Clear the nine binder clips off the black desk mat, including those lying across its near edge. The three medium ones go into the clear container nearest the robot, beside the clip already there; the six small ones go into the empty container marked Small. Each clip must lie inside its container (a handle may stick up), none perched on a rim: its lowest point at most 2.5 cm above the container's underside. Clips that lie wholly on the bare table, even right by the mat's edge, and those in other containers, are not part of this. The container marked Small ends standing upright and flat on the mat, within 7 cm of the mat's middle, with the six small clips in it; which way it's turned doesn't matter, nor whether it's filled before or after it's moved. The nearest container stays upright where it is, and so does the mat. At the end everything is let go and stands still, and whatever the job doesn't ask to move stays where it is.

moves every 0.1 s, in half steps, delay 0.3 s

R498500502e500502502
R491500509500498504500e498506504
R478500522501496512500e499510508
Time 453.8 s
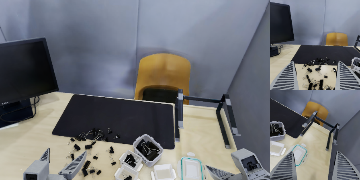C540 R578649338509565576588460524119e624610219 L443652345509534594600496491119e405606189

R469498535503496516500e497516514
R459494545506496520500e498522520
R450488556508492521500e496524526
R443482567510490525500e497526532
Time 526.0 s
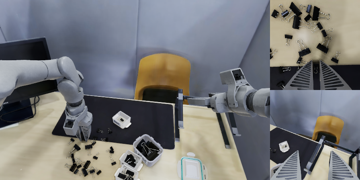C540 R563632394475566571593496536088e625604274 L447695388497600498401498513016e430561330

L498468500
L500440502
L500420500
L498444502
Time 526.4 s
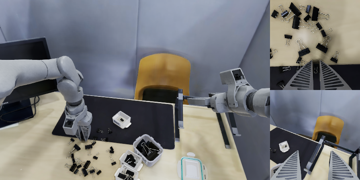C540 R563632394475566571593496536088e625604274 L447694388497600498401497513016e430560330

L498476502
L498496498
hold
hold
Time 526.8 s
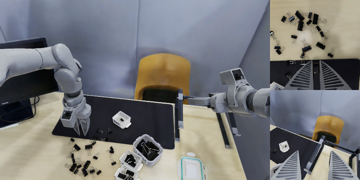C540 R563632394475566571593496536088e625604274 L447683388497600498401497513017e428554328

hold
hold
hold
hold
hold
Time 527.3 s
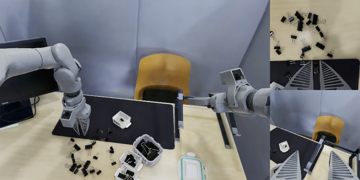C540 R563632394475566571593496536088e625604274 L447683388497600498401497513017e428554328

L521488514506506500490
L540476529510514499490
L554480544516520499504
L560492545516522499500
L555498540514520499500
L557502538516520499490
L559504539516522501490
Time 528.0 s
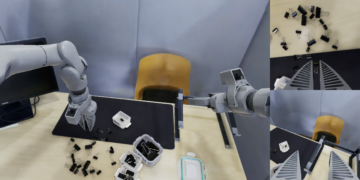C540 R563632394475566571593496536088e625604274 L453680392498600504402497521016e429551328

L557504538514522501504
L559504539514522501500
L563504541516522501500
L561504537516520501500
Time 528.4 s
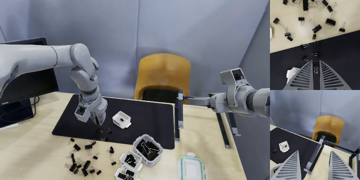C540 R563632394475566571593496536088e625604274 L466679401500599516407494536016e433551328

L559508535516520503490
L563510539516522503490
L555510530512518501504
L540518523510512501500e513524507
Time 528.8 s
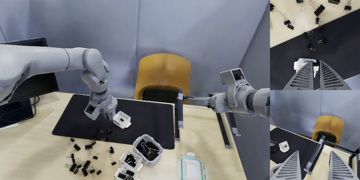C540 R563632394475566571593496536088e625604274 L476680408502596527413489548016e438552329

L532524522508510503500e513528509
L515540511504506502500
L508548501502502500490
L504542500
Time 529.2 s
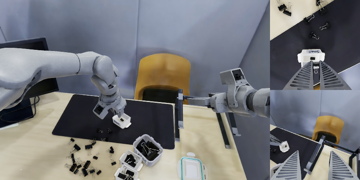C540 R563632394475566571593496536088e625604274 L486682414504594534419483556016e442554330

L500534502500502502504
L500520502500502502514
L502510500500500500506
L500504502
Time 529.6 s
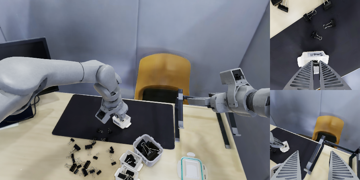C540 R563632394475566571593496536088e625604274 L487689415505593535420483557016e443559332

hold
hold
hold
hold
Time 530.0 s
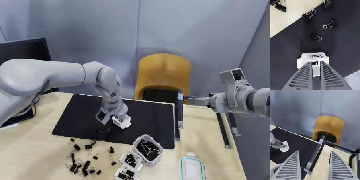C540 R563632394475566571593496536088e625604274 L487690415505594535420483557022e444561332

L500480502
L500460502
L487444489502500500507
L474440476500500500507
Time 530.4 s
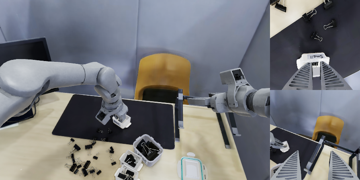C540 R563632394475566571593496536089e625604274 L487691415505594535420483557022e443560332

L479460486
L492482497
L498496498
L500496498
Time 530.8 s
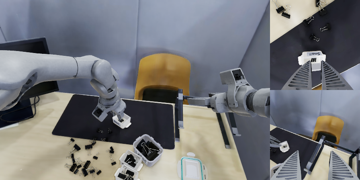C540 R563632394475566571593496536089e625604274 L484682412505593535420482557027e438554330

L500496498
hold
hold
hold
hold
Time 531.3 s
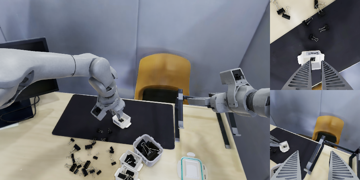C540 R563632394475566571593496536089e625604274 L484681412505593535420482557027e437553330

hold
L492502497500498500500e498500500
L475508490494490500500e496502500
L457514483490478501500e498506502
L438522471484470501500e496508502
L428526457480464502500e496510502
L428524450476462500500e494512502
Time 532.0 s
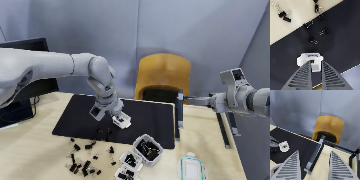C540 R563632394475566571593496536089e625604274 L481681410503594533417484553027e437553330

L436518447476464500500e494512502
L444514446478464500500e494512502
L456508449480468498500e494510502
L469502460482474495500e496510502
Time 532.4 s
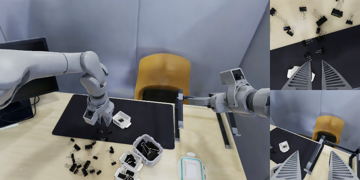C540 R563632394475566571593496536089e625604274 L468685402497598518406491532027e436554330

L480498472486482497500e498508502
L484502481492490499500e498506502
L491506491e498504500
hold
